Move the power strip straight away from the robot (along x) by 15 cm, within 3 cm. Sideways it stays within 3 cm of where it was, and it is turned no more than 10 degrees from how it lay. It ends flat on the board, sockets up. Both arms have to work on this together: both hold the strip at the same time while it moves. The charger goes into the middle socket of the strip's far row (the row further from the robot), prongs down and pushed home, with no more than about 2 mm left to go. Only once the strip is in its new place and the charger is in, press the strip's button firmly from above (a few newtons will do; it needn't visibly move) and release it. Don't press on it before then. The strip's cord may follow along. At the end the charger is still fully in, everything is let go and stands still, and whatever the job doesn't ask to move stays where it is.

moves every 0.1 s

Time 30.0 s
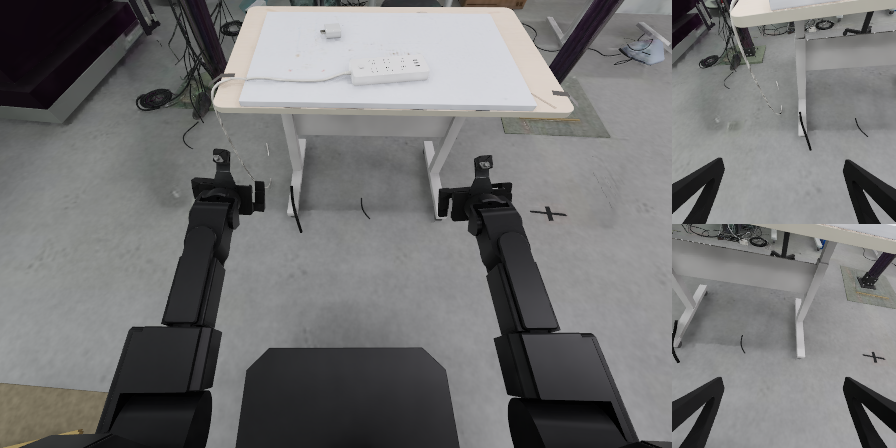C559 R576629350510554584599484499099e581604232 L441627354493552585599512501099e433605236

R494493493499492501500 L509494489498506501500 B500500498
R488486485499485501500 L515486480495511503500
R500484488501490498500 L508485483498507502500
R498486486500489498500 L508484484499508503500
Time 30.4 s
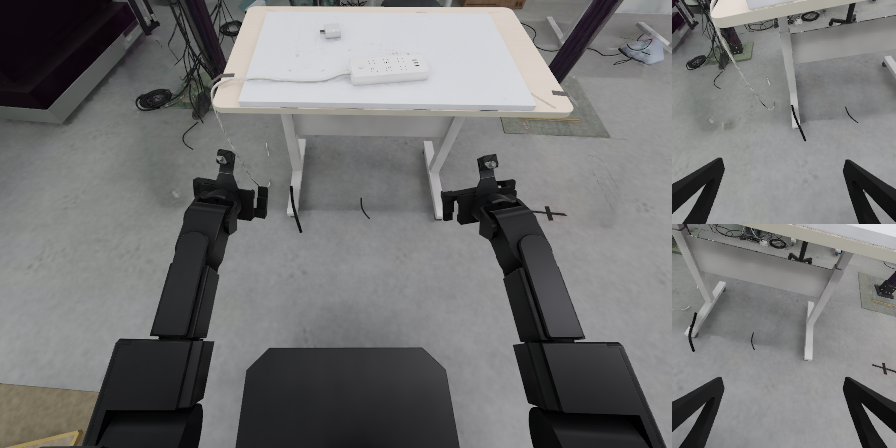C559 R573626347496555583598486514099e587603230 L446623349501557582598514490099e431604232

R485485483499484501500 L516484478496512503500
R493486487501489499500 L510486482499508503500
R496486487501489499500 L509485483499508502500
R487485483499484501500 L516485477495511503500
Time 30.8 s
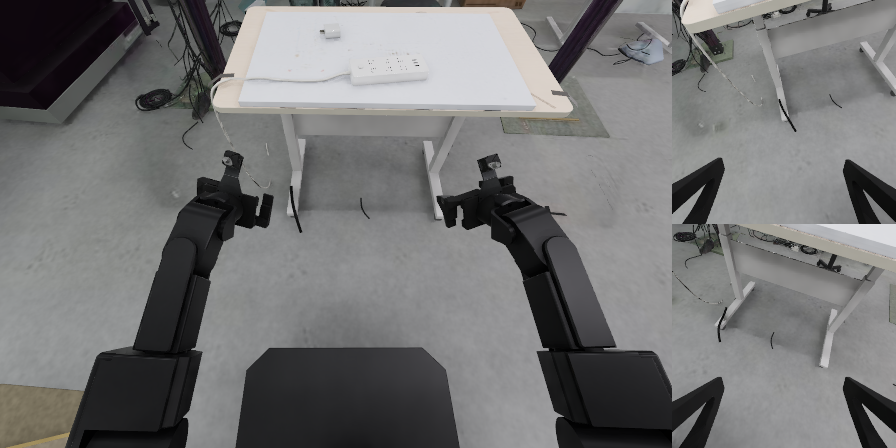C559 R568620342478556580594489533099e594600227 L452619341510562578596515475099e427603229

R494488486500490498500 L510486483498508503500
R495488487500489499500 L511485483499509502500
R484486481499483501500 L517486477496512502500
R495489487500489498500 L510487483498508503500
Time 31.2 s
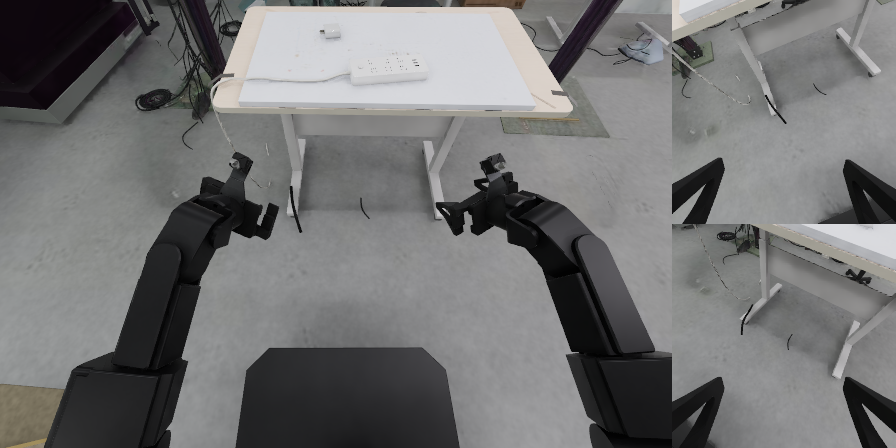C559 R564615337464556575586489549099e602596226 L458614333519566573591516462099e422602227

R495488487500490499500 L511486483498508503500
R485486481498484501500 L516486477496512503500
R492489487500488499500 L511486484499509502500
R496488489500489498500 L510487483498508503500
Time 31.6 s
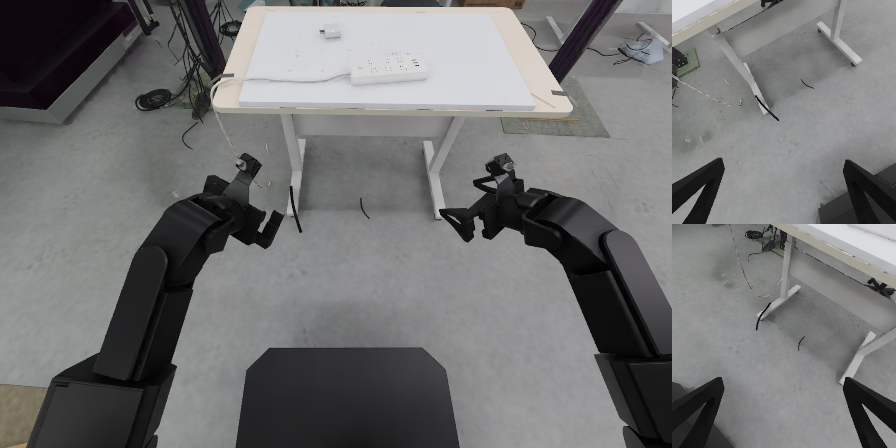C559 R561611331452557566577491564099e609592227 L463610327525570566585517450099e419600227

R487485484499484501500 L517487476495512503500
R492487490500489499500 L512486484499509502500
R495484493501489499500 L510486485499508502500
R485481486501483501500 L515486478495511503500
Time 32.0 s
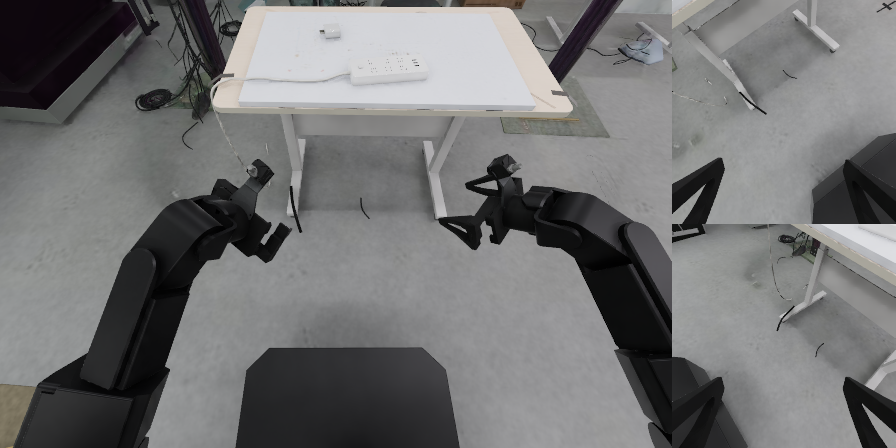C559 R556607325438557554563494578099e614587229 L470607318532576556577514437099e416599228

R488481485500481499500 L519480476497514504500
R489480486500481500500 L519478479498515503500
R490483487500482500500 L518478482498514503500e477485525
R490487486499482500500 L516480483498514504500e474482529
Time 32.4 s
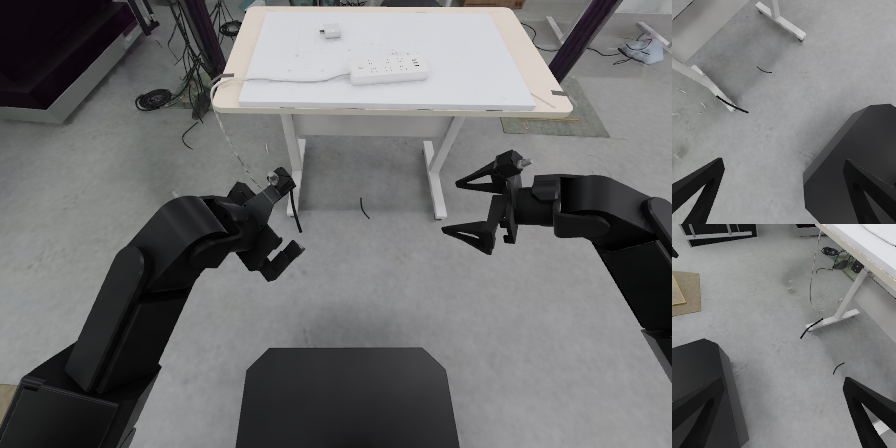C559 R549598317424556534538495592099e621581235 L478601307540581543562510422099e412596233

R496495494499490499500 L507487489499510504500
R499497497498492499500 L508488492500508502500
R496496492497488500500 L510490487497509502500e482484523
R499496496499490499500 L510488491499508501500e478480527
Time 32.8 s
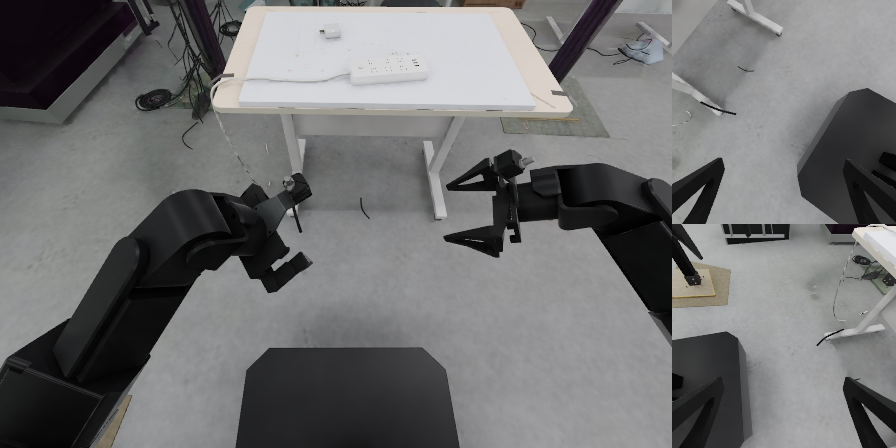C559 R546595313419556520522496598099e623576241 L483598302543584533552507415099e406592241

R500497498499491499500 L502490494500509504500
R499499495498490500500 L505494492498509503500
R500499499498492500500 L507493494499508502500e486482523
R502500500498494500500 L506493496499506501500e483479524
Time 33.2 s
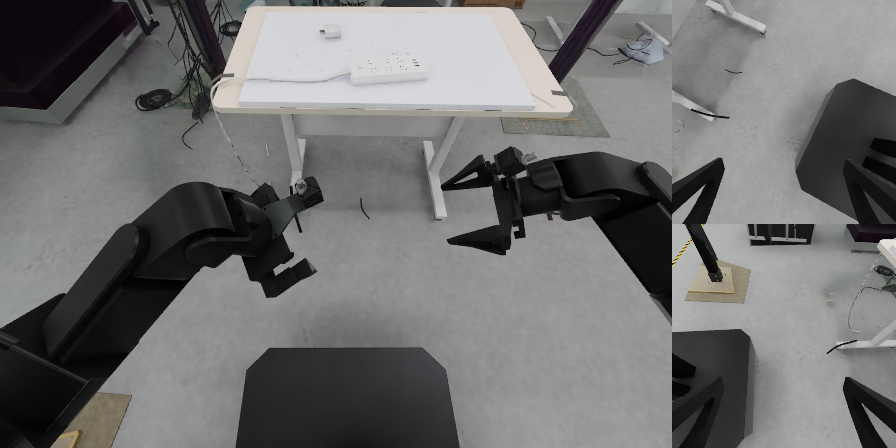C559 R544594311417555508508497600099e624573247 L486596298544586525542505409099e402586249

R502504500498489499500 L498497497499510504500
R502506500498485500500 L500501497496513503500
R504508506497485500500 L498506501495512504500e485473528
R503510505496485501500 L494510508495510505500e483467531
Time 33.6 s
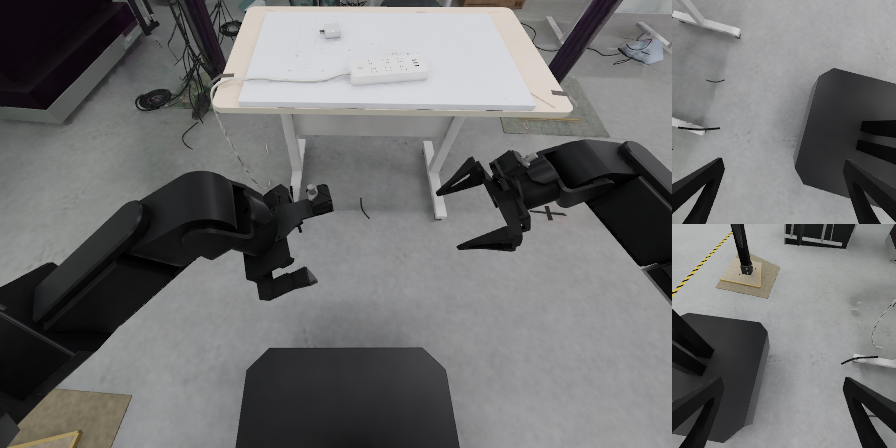C559 R545595309418555487483498599099e624570256 L488596295547588512523500403099e397579257

R500509506497492500500 L489509508497506506500
R499504507 L494505507499500503500
R501502502e502495503 L496503503e496493504
R501501502 L498502502e496494504
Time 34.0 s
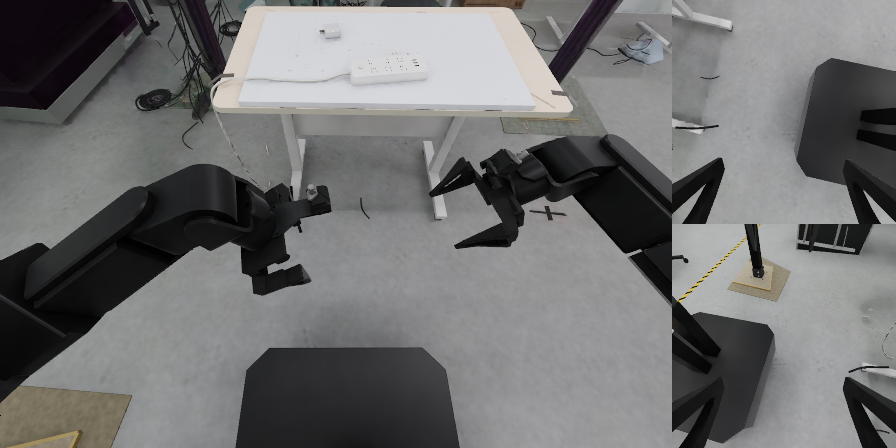C559 R544596309417553482478499598099e622569261 L487598296544589508520499402099e395574262

R504502502 L496501503
R504500502 L495499505
R503500502 L496500504
L498500503
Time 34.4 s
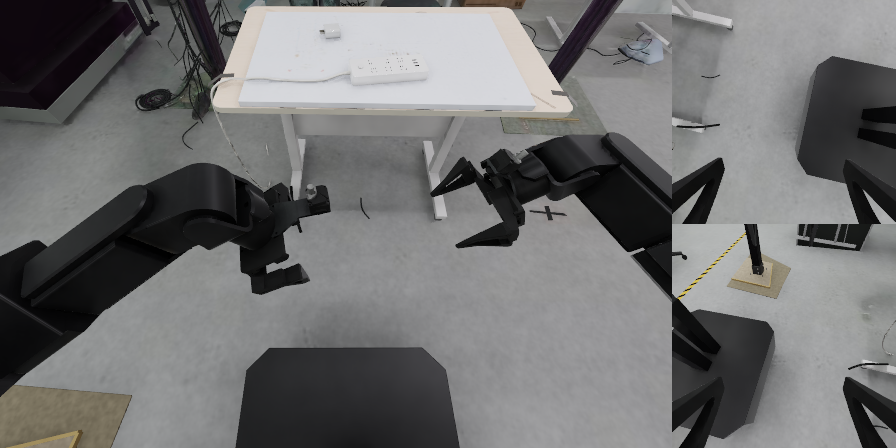C559 R545597310418554482479499598099e623568261 L486597296544590509520500402099e394573262

L499500502
hold
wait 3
B505500500
B510500500
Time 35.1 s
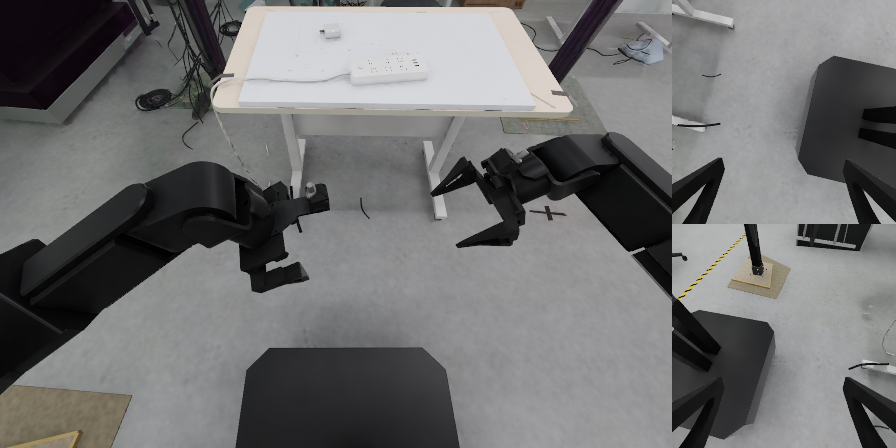C559 R545597310418554482479500598099e623568261 L486597297543590509521500402099e394573263

B515499499
B519499499
B520499499
B520498499
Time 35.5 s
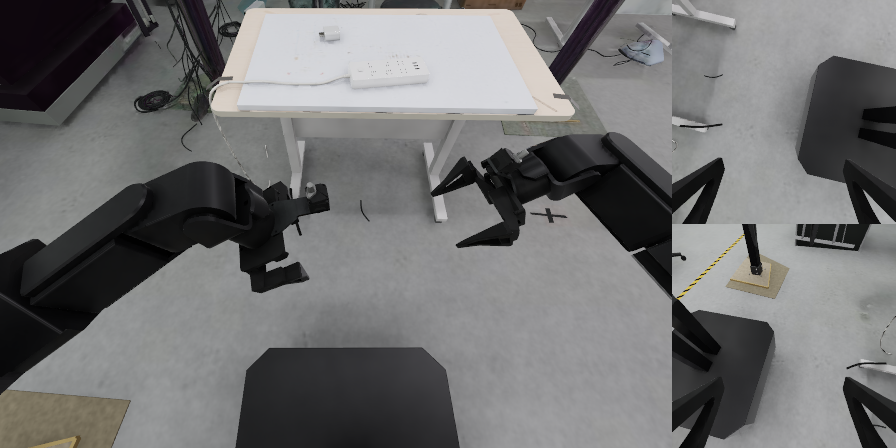C560 R543599308418554482478500598099e621571260 L484600295543590510522500402099e393575259

B520498499
B520498499
B521497498
B521497498
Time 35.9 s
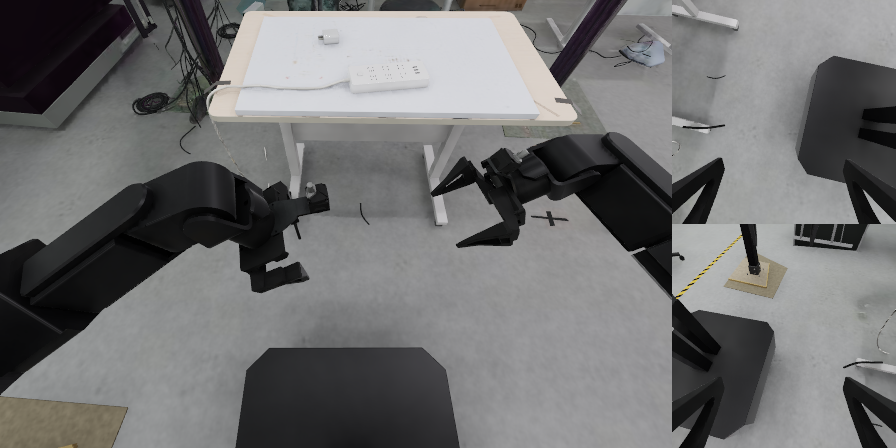C561 R541599307418554482478500598099e619570258 L482600293543590509521500402099e391575258

B521497498
B521497499
B520498499
B520498499
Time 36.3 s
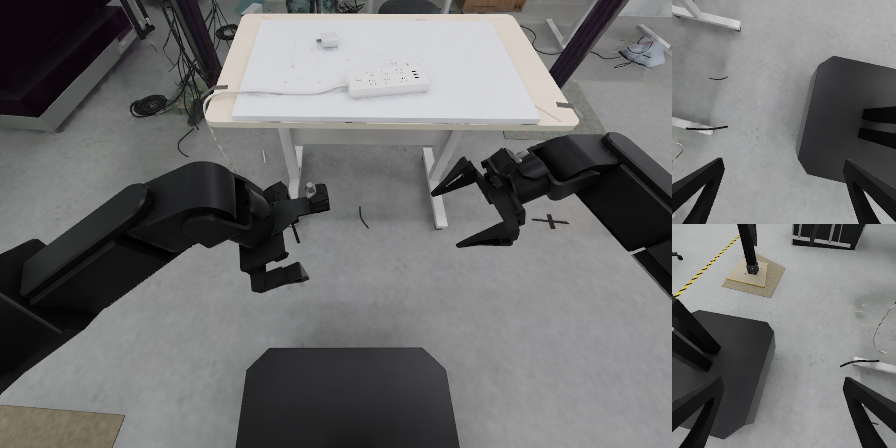C560 R544601314418554481478500597099e623572266 L485601300543590510522500402099e394577264

B520498499
B520497498
B520497498
B521497499
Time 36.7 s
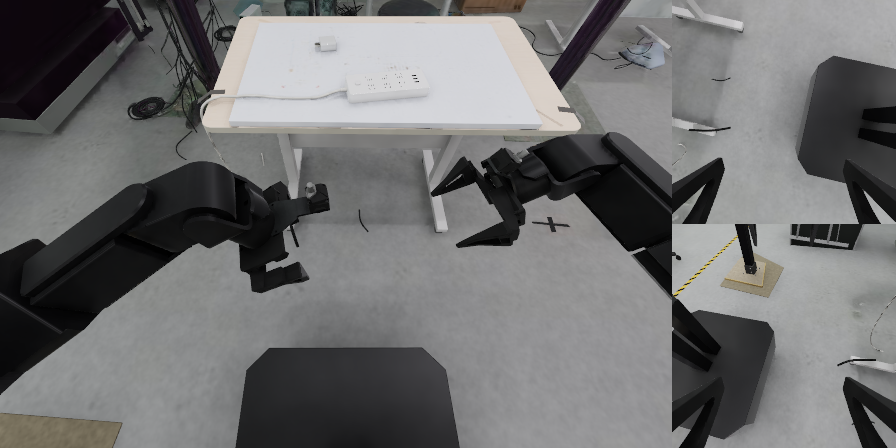C560 R546597310418554481477500597099e624569263 L487598296543590510522500403099e396574260

B521497499
B521497499
B521498498
B520498499
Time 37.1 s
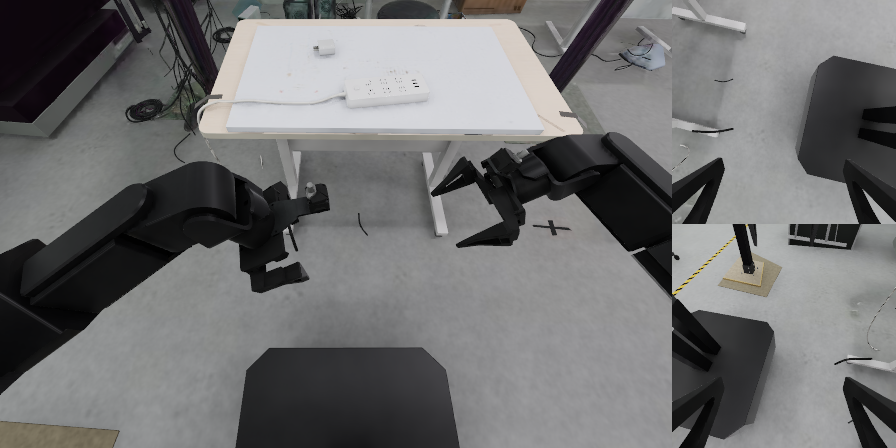C560 R545599309418554482478500598099e623570261 L485600296543590510522500402099e394575260

B520498499
B520497498
B520497498
B520497499
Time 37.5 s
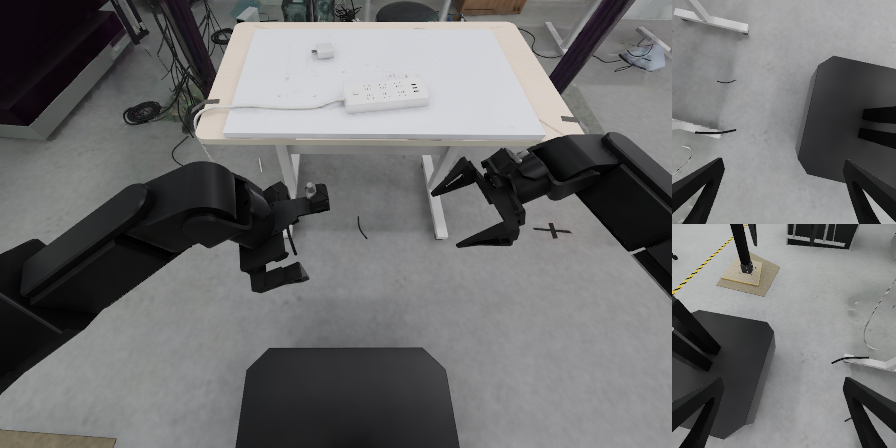C560 R545600309418554482478500598099e623571261 L486601296543590510522500402099e394576260

B521497499
B521497499
B521498498
B520498498
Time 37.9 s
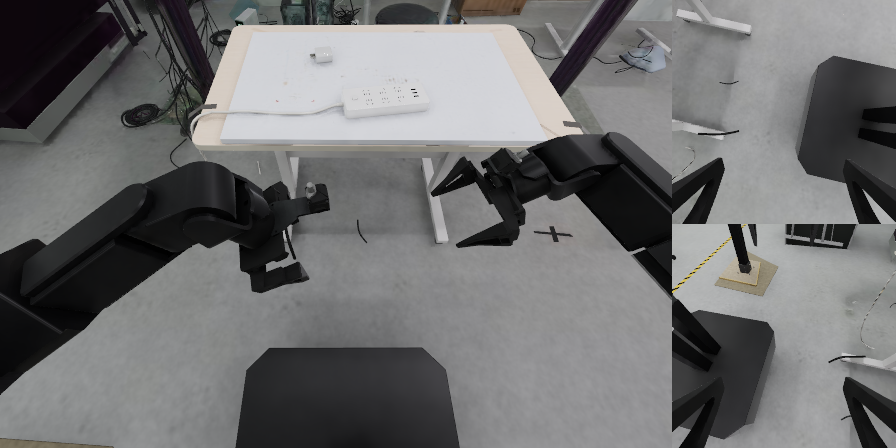C560 R543600309418554482479500598099e621571260 L483601295543590509521500402099e392576261

B520498498
B520497499
B520497499
B521497499
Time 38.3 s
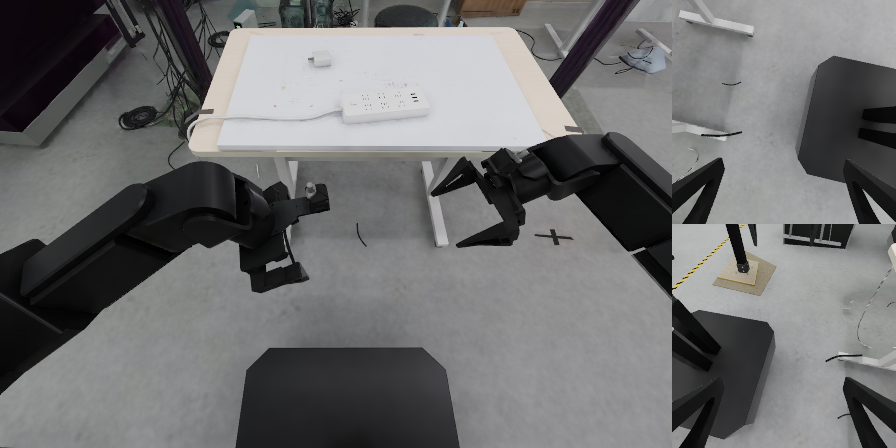C560 R549601308418554483479500598099e627572258 L490601295543590509520500402099e398577260

B521497499
B521497499
B521498499
B520498498
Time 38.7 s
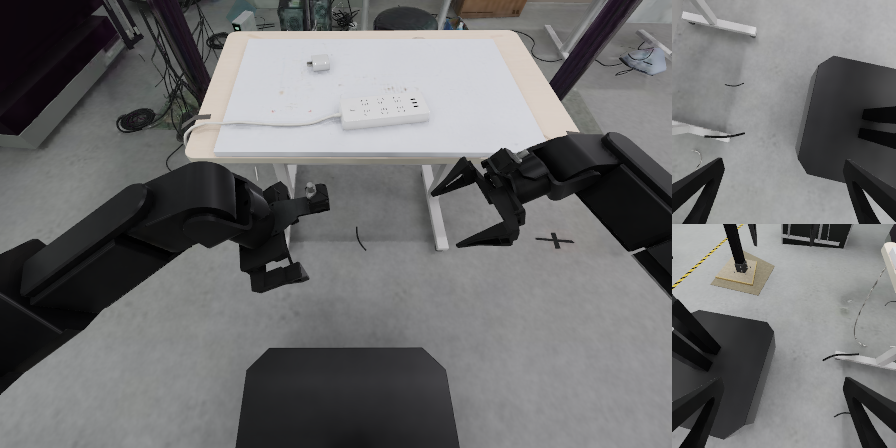C560 R542598309418554482478500598099e620569261 L483599296543590510522500402099e391574260

B520498498
B520497499
B520497499
B520497499
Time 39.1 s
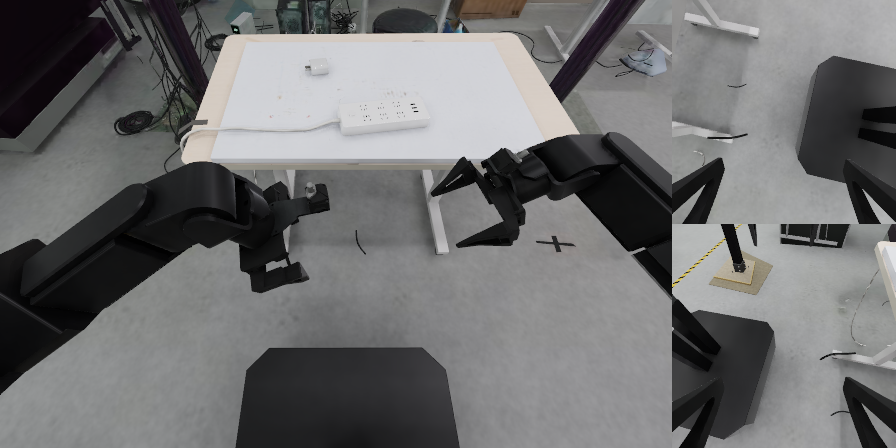C560 R547597311418554481478500597099e626569263 L488598297543590510522500402099e397574261

B521497498
B521498498
B521498499
B521498499
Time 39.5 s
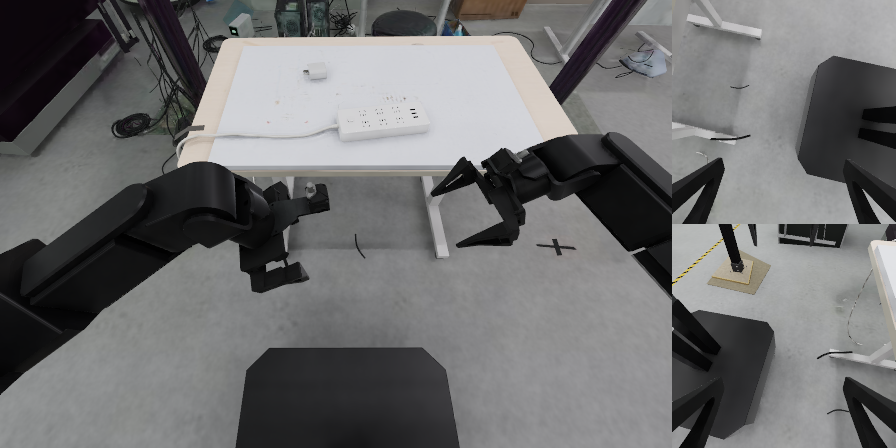C559 R546596312418554483479500598099e624568263 L486597299543590509521500402099e395573265

B520497499
B520497499
B520497498
B520497498
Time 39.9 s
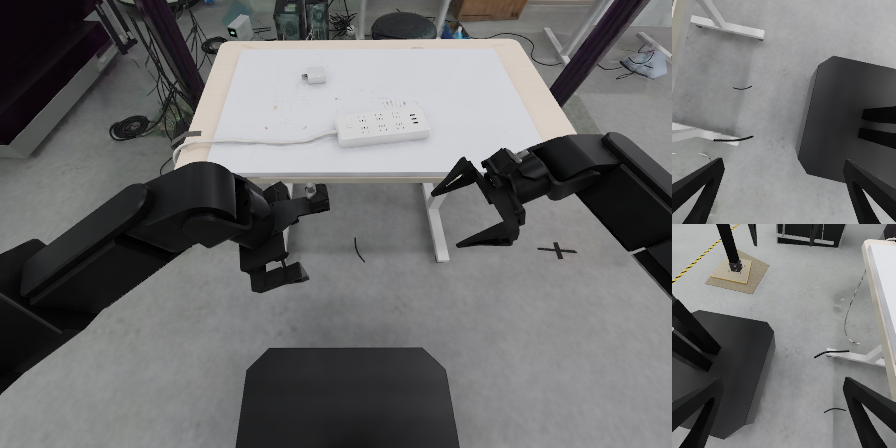C561 R546599307418554483479500598099e623570258 L486600294543590509520500402099e395575260

B521497498
B521498499
B521498499
B521498499
